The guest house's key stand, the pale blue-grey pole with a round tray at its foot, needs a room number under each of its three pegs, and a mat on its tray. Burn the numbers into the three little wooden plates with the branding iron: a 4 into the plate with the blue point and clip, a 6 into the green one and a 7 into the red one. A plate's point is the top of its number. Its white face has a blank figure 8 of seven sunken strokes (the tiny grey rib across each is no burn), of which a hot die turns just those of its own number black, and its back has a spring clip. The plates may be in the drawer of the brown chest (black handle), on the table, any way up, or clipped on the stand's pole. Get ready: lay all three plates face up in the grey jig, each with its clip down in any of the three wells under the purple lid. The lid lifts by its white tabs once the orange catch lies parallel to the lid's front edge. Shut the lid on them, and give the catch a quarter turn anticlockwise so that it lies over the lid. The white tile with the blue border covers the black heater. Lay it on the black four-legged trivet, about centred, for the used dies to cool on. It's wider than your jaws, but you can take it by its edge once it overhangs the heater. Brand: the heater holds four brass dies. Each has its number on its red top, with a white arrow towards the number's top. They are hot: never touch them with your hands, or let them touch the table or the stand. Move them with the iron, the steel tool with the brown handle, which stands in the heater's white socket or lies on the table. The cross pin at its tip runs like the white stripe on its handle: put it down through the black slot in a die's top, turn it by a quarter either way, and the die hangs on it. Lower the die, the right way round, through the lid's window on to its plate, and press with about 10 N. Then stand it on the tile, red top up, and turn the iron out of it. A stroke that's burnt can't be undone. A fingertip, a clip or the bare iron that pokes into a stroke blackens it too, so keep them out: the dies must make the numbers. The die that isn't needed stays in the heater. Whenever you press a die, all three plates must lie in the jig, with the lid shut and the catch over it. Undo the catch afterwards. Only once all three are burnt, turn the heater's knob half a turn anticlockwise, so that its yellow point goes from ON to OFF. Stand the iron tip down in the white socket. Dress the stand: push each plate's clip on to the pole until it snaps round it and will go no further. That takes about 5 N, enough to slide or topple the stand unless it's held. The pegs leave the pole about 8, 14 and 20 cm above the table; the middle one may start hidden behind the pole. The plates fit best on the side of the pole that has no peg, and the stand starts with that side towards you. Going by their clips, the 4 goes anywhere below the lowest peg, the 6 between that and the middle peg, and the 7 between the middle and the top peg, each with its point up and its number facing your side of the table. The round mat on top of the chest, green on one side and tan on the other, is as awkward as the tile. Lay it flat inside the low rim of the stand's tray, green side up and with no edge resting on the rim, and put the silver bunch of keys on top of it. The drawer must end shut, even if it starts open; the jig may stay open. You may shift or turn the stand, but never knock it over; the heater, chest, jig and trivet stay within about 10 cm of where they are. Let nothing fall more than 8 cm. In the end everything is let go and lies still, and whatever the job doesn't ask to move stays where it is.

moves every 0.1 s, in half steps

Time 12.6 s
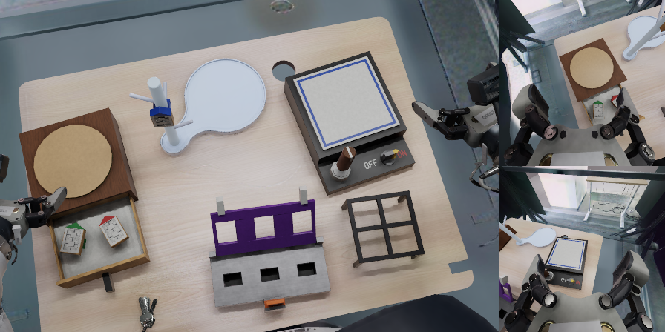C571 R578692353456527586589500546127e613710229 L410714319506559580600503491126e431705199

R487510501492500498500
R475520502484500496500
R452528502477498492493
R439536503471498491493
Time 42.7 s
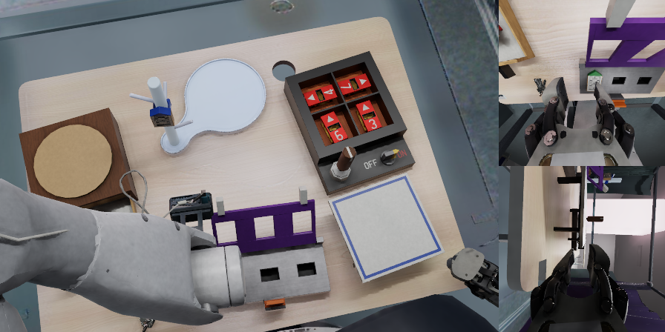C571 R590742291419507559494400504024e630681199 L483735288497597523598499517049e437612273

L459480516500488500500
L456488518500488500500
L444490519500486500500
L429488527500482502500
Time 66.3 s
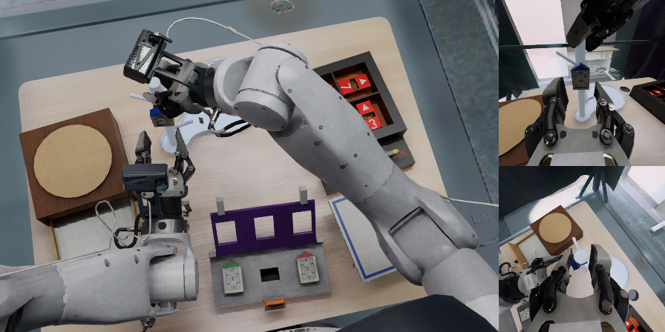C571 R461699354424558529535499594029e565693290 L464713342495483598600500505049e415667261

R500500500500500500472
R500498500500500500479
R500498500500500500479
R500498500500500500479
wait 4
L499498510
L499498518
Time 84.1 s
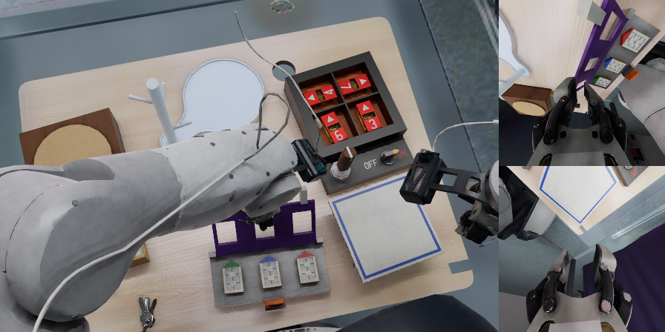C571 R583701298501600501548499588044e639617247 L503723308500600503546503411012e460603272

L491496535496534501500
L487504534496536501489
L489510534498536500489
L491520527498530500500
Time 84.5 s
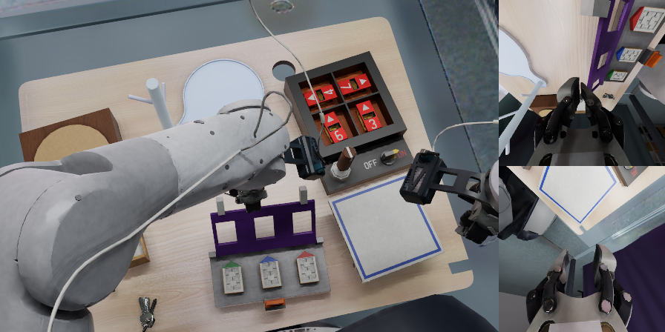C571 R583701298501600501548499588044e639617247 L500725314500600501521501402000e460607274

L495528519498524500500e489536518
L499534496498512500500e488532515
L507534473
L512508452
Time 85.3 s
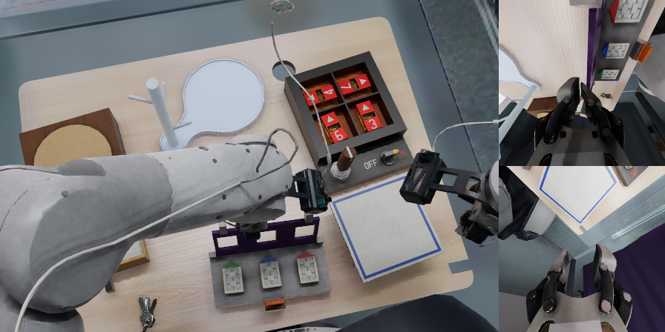C571 R583701298501600501548499588044e639617247 L501727303500600501514501401000e458605273

L513494423
L511502426
L511508431
L510522435
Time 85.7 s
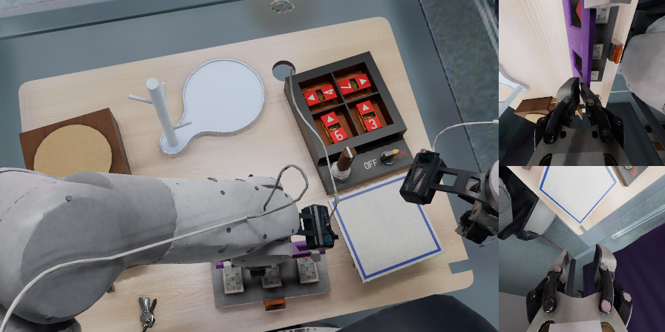C571 R583701298501600501548499588044e639617247 L503728289500600500514500401000e459602272

L511532439
L509542447e506532518
L507542456e501538519
L504534468
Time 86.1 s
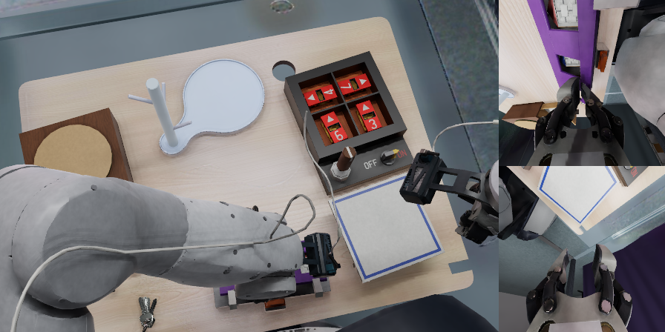C571 R583701298501600501548499588044e639617247 L504736279500600500513500401000e461608275

L503528478
L502526486
L501524488
L502518492e487528511
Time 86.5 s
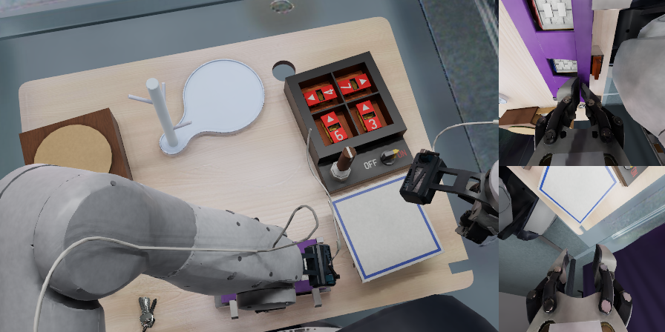C571 R583701298501600501548499588044e639617247 L505741277500600500513500401000e462611276

L501514494e482528512
L503508495
L505508497
L504510501
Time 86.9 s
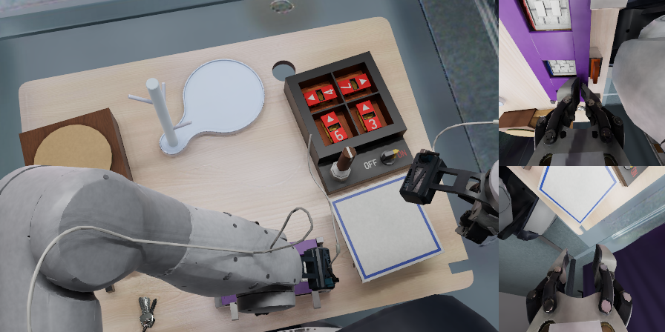C571 R583701298501600501548499588044e639617247 L505744276500600499513499401000e460616278

L502514500
L500510500e486520507
L500504500e484516506
hold
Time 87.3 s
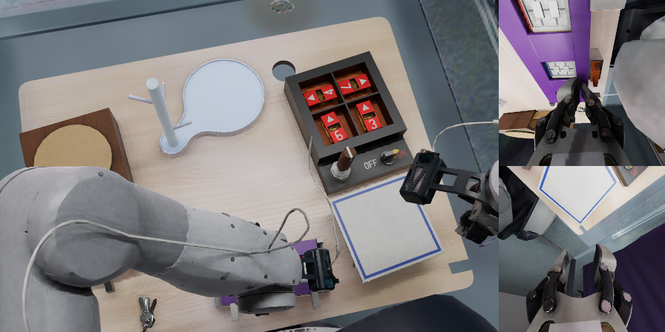C571 R583701298501600501548499588044e639617247 L505745276500600500512500401000e458618279

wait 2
L500492500
L500482500
L502456499500500500514
L509434498500500498508
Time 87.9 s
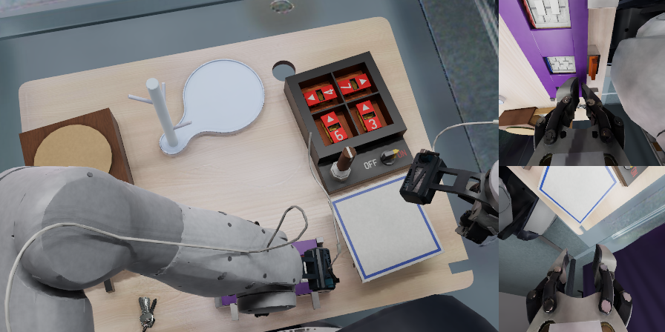C571 R583701298501600501548499588044e639617247 L505740275500600499513499401006e457615278

L527436490500500498515
L540446479500500498509
L534480482502502499515
L517506490502502500510
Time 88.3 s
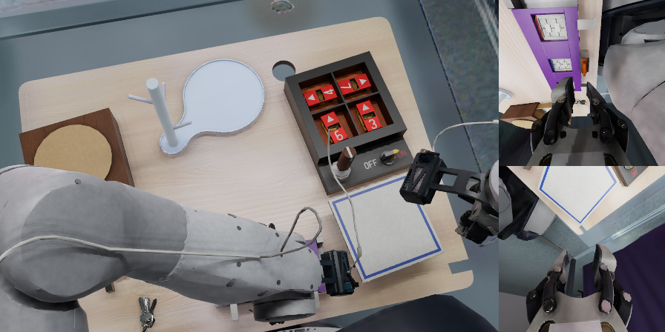C571 R583701298501600501548499588044e639617247 L510733272500600500513499401023e458610276

L508518494500500500506
L507516498
L504514499
L504512499e494522509
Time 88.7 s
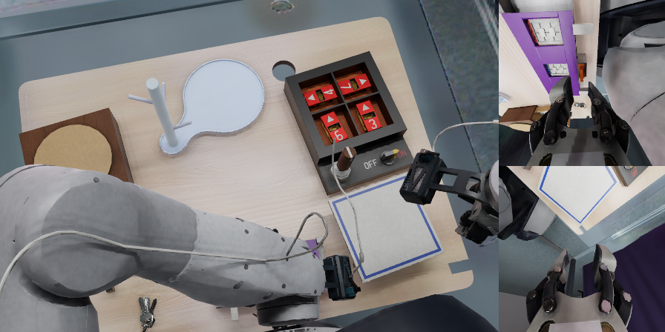C571 R583701298501600501548499588044e639617247 L511736271500600500513500401026e460613277

L504512499e492524508
L507512496
L506506500
hold
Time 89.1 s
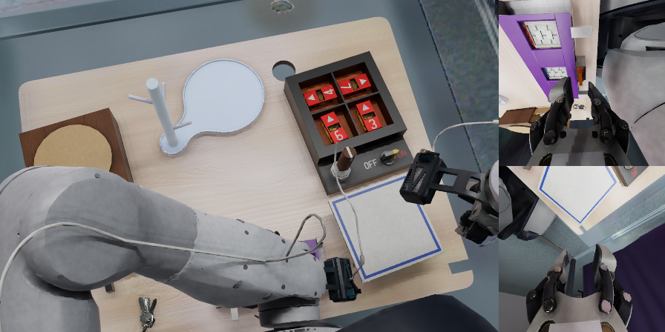C571 R583701298501600501548499588044e639617247 L512738271500600499513499401026e460617278

hold
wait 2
L502506500500500500496
L502514500
L500512500
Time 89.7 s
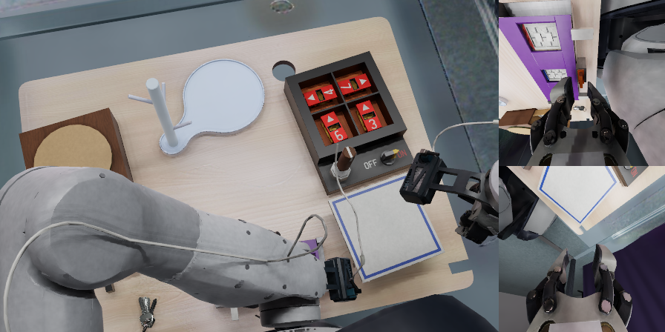C571 R583701298501600501548499588044e639617247 L512739271500600499513499401023e460618278

L500512500500500500495
L500512500e490522506
L500514498e488524507
L503514497
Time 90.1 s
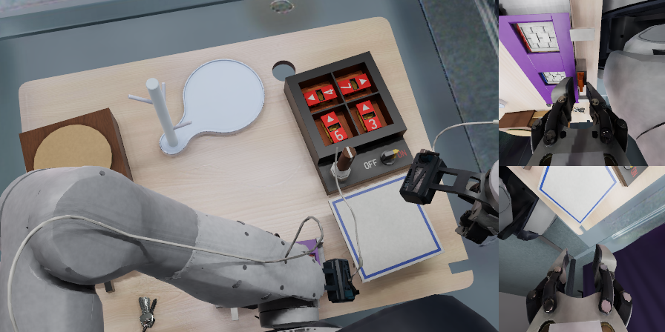C571 R583701298501600501548499588044e639617247 L512742271500600500513500401019e459621279

L502512499
L500508500500500500494
L500502500500500500494
L500500500500500500491
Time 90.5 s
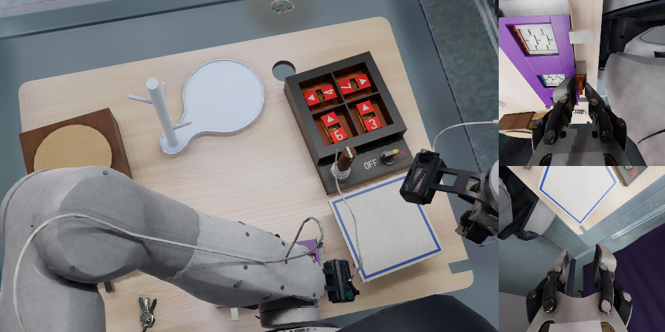C571 R583701298501600501548499588044e639617247 L512743271500600499513499401012e460622280

L500500500500500500492
L500500500500500500494
L500500502500500500495
L500500502500500500495
L500500502500500500504
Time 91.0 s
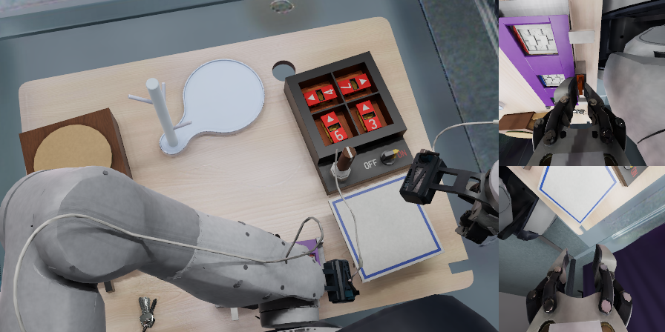C571 R583701298501600501548499588044e639617247 L512743271500600499513499401010e459622280

hold
hold
hold
L500500500500462500500
L500500500500426500500
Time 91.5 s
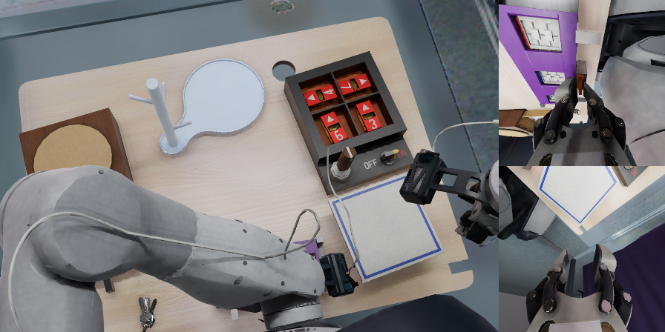C571 R583701298501600501548499588044e639617247 L512743271500600499524499403008e459623280

L500500500500416500500
L500500500500414500504
L500500500498414500500
L502500499499414498500
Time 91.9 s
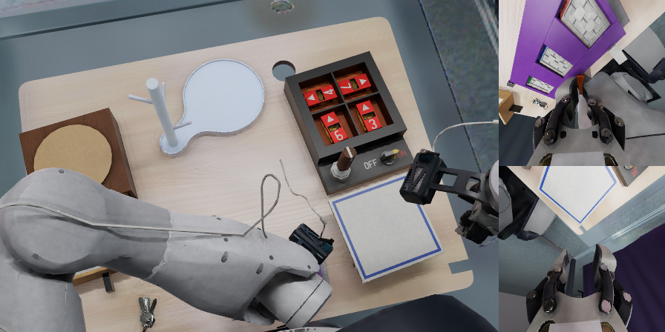C571 R583701298501600501548499588044e639617247 L512743272500600500582500442006e449635281

L502500499499414498504e474532497
L505500497499414498500e502492500
L501500502500410500500e510484502
L497500503501398502500
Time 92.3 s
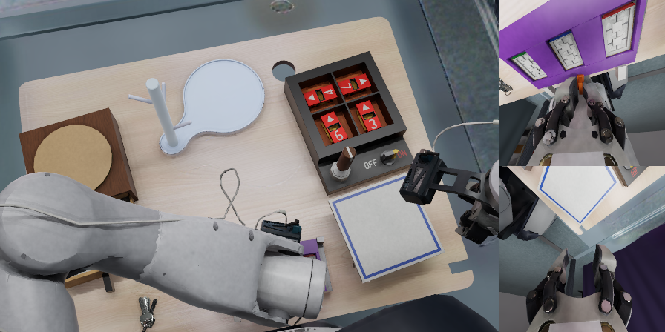C571 R583701298501600501548499588044e639617247 L513743271502600499599498484006e445638281

L495500503501426502500
L494500500501456504500
L498500501500486502500e510486502
L498500501e512476503
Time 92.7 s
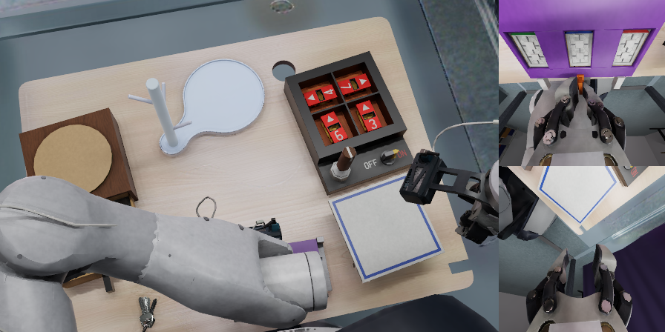C571 R583701298501600501548499588044e639617247 L513743272501600499599499516006e444641281

hold
hold
hold
hold
L498500501500500500517
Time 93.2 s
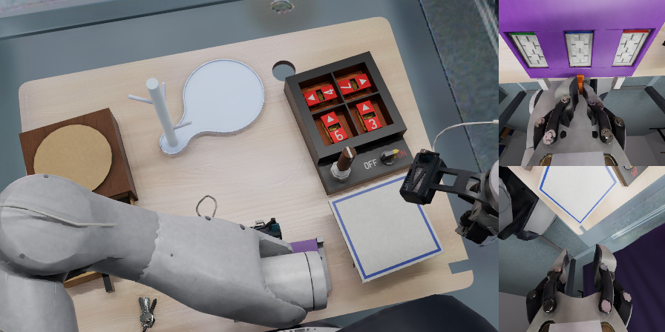C571 R583701298501600501548499588044e639617247 L513743272501600499599499516008e445640281

L498500501500500500517
L500500500500500500512
hold
hold
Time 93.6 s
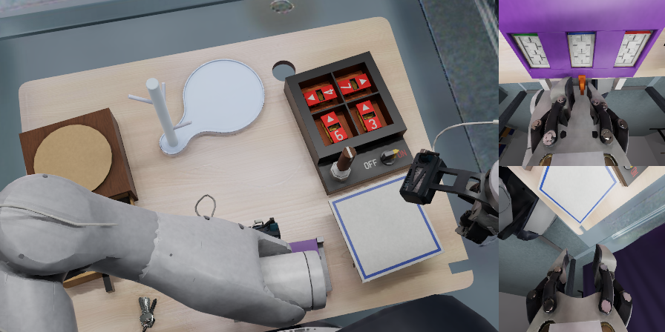C571 R583701298501600501548499588044e638617248 L512743272500600499599500516022e445639281

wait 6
R486510513 L502486500
R473518524 L504472499
R460526535e458464568 L489468501500500502500e509440498
R454530542e445456577 L471472501497498503500e505428495
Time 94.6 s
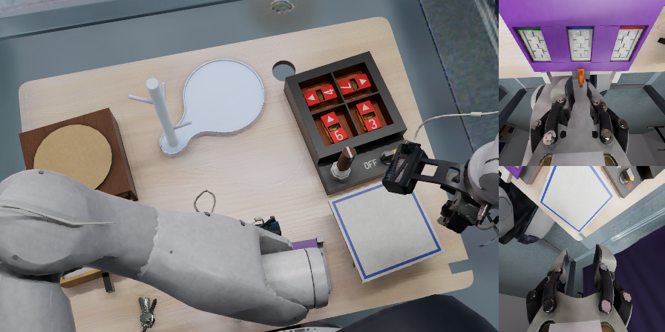C571 R578704302500600501548499588044e635614255 L513739271501600498599499517022e445635281

R456530542 L460476502497500505500
R454532542 L445488498492498506494
R454532542 L429500496490496508494e478458488
R454530542 L419506494489496510500e483450485
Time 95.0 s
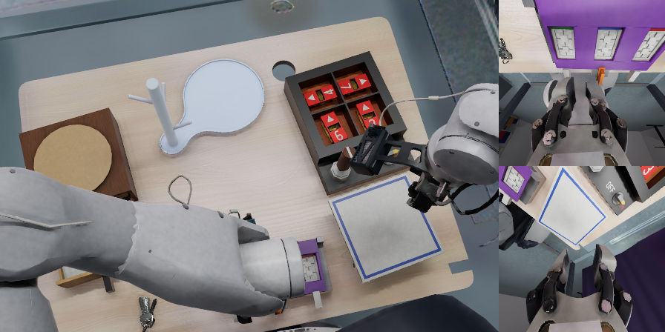C571 R568710312501600501548499588044e623610271 L501737270497600491598505519017e441625279

R471518526 L444504500494498507500
R470520528 L447504499495498505500
R460526537 L435506496494498507500e495462488
R454530544e455520557 L421508494492496508500e502452486
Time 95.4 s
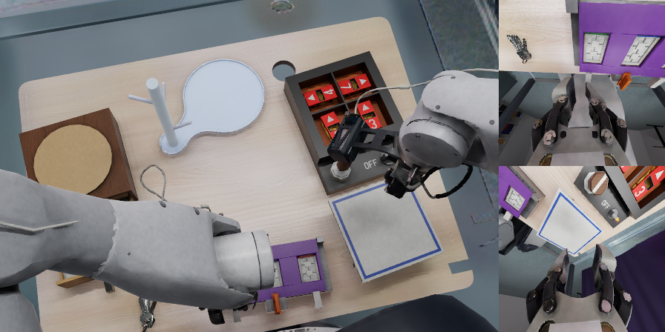C571 R561715319501600501548499588044e615610280 L489738270493599486598509520017e439619276

R470520528e475520535 L444504500496498507500
R468520527 L444504500500496506494
R460524537 L436506498505496505494e495468486
R454528544 L422508497505496505500e496462484
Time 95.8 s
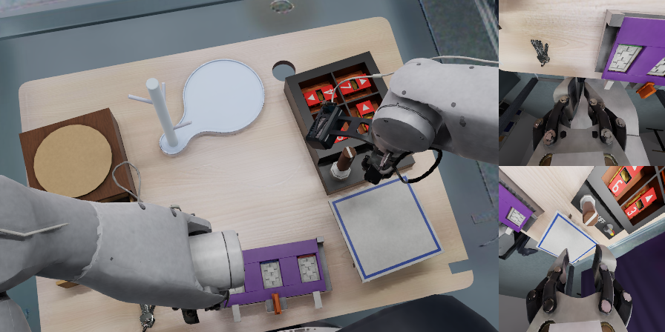C571 R553719326501600501548499588044e608613288 L478740270491599487597512522011e437614274

R470520528 L445504496503500505500
R473518524 L445504496505498503500
R468520529 L436506498512498501500
R461522533500498502500 L422508497516496504500e466484479
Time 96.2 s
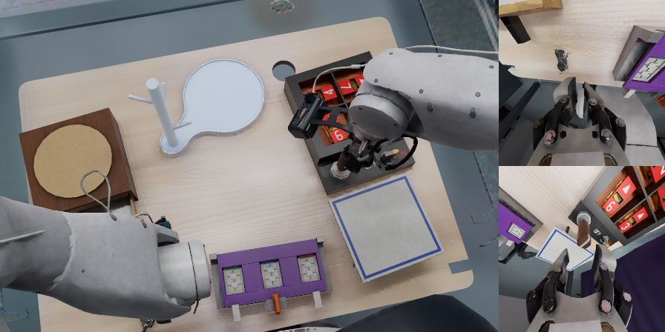C571 R547723332501600501547499588044e601616293 L466741271489599495596512524011e433610271

R474514520e482524520 L450506493508496502500e483488487
R490506508e498514508 L448506495508498502500
L436506500516498502500
L421508494518494503500
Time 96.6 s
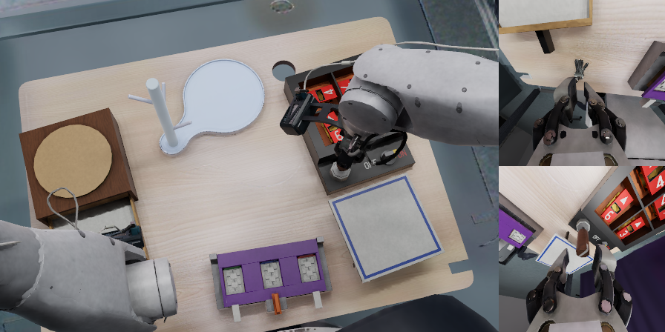C571 R545725333500600500547500588044e599619295 L456742271488599503596511526011e429609268

L451506492510496501500
L448506493510496502495
L437508503516498500495
L427510496516496500500
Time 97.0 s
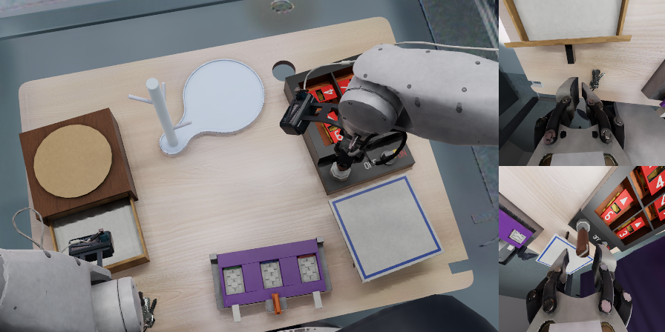C571 R545725333500600500547500588044e599619295 L443744272488598516596507529003e421609264

L430514501523496500496
L430516507532496498500
L445520507523496498500
L459520506513496499500
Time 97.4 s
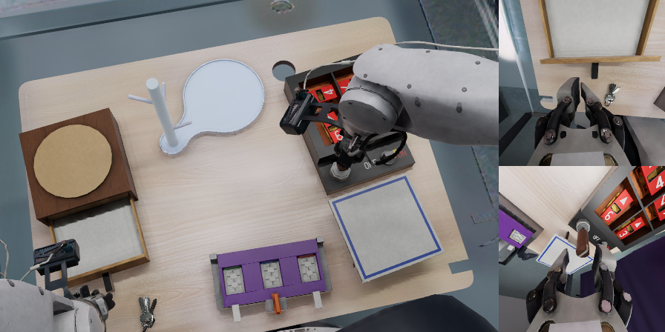C571 R545725333500600500547500588044e599619295 L431747275489593534595500531000e414613261

L472512530512500501500
L476508539511500505500
L479504557517500506500
L479502567525500508500
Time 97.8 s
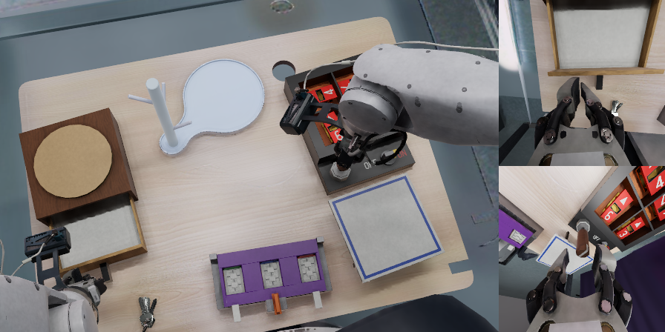C571 R545725333500600500547500588044e599619295 L427748283487590542595500531000e413616261

L478500569527500509500
L479502565525500508500
L480502563521500505500
L482502555516500504500
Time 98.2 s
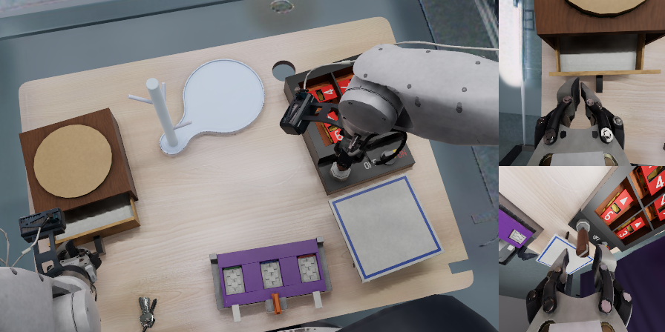C571 R545725333500600500547500588044e599619295 L422748298481579558595500531000e412622263

L485500544510500502500
L489500534
L493500529
L494500525
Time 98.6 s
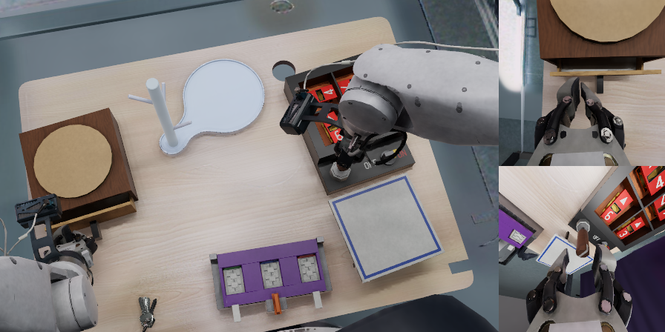C571 R545725333500600500547500588044e599619295 L420748304481577560595500531000e412623264

L495500521
L495498519
L496498516
L496498516
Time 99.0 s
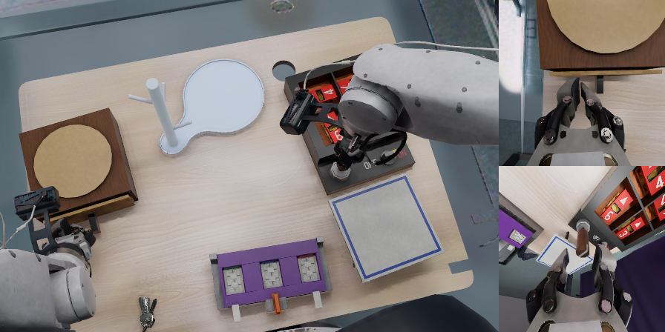C571 R545725333500600500547500588044e599619295 L419748307481577560595500531000e413623264

L496498516
L496498516
L497498512
L500498506
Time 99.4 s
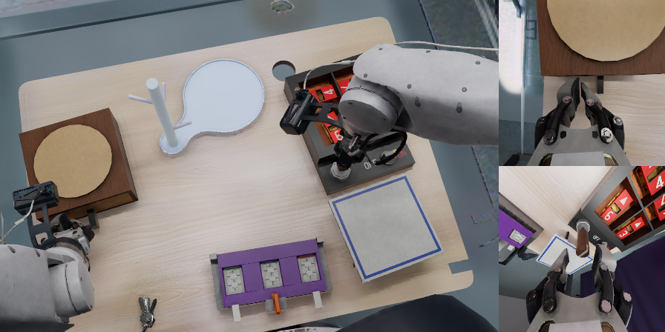C571 R545725333500600500547500588044e599619295 L418748309481577560595500531000e413623264

L501498504
L501498504
L501498504
L501498504
L501498504
L501498502
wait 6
R501486502 L500486498
R501472502 L501474494
R499478504 L501474490
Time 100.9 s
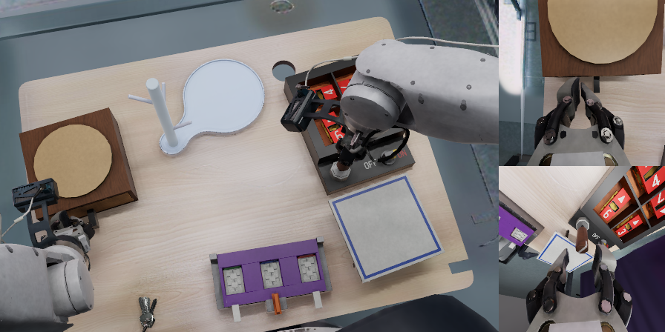C571 R545722334500600500547500588044e599618295 L419745310481576562595499530000e413620263

R498490501 L498482483
L497490481
L496492483
L498492483
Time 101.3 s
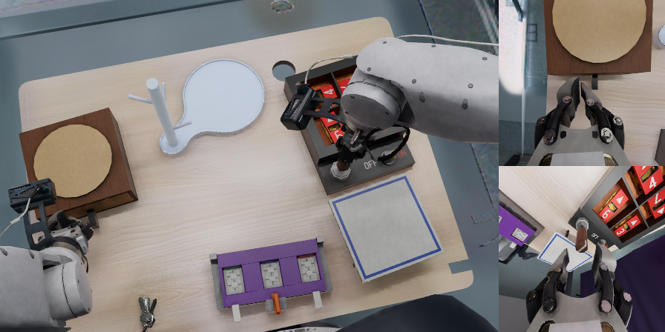C571 R545721334500600501547499588044e599617294 L419742309481576562595499530000e413617262

L499494481
L496494483
L496500484
L495504488
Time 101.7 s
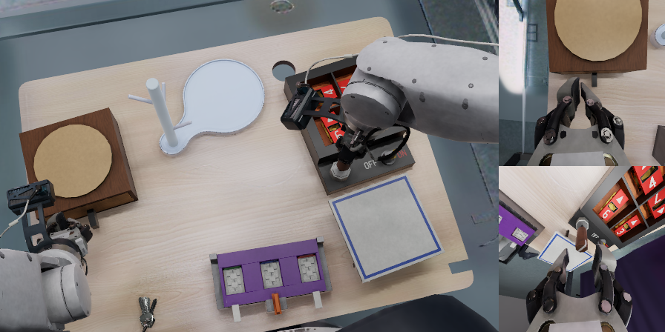C571 R545721334500600500547500588044e599617294 L420740308481576562595499530000e413615261

L495506488
L495506488
L497506489
L497506489
L498504491
L498504491
L498504493
L498504493
L498504493
L498504493
L498504493
L498504493
L498504493
L497502495
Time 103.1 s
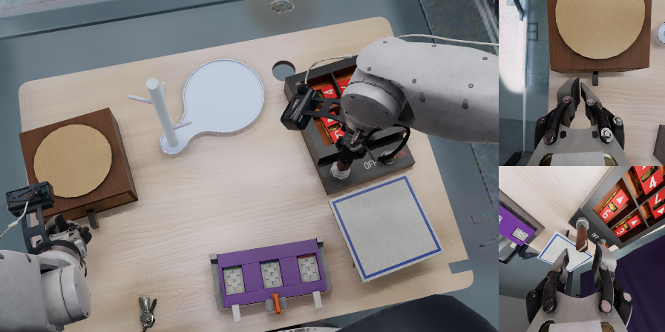C571 R545721334500600500547500588044e599617294 L419740307481577561595499530000e413615261

hold
hold
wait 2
R500514500500496498500
R500526500500492498500
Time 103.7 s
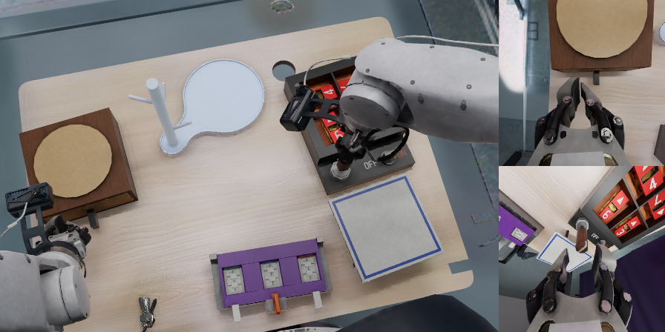C571 R545722334500600501546499589044e599617294 L419740306481577561595500531000e413615261

R500528498498490500500
R504524499
R504520501
R504518501
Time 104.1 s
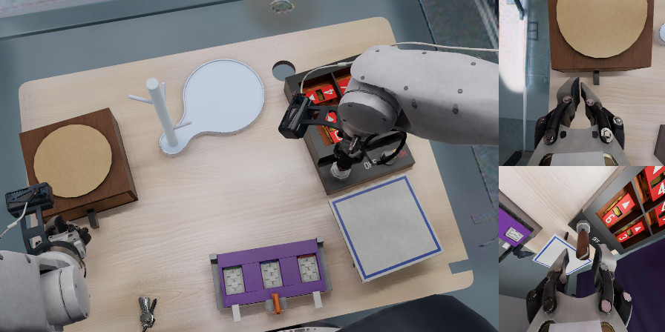C571 R545727334500600500542500591044e598620296 L419740306481577561595500531000e413615261

R504518501
R503518503
R504518501
R502512500500500498460
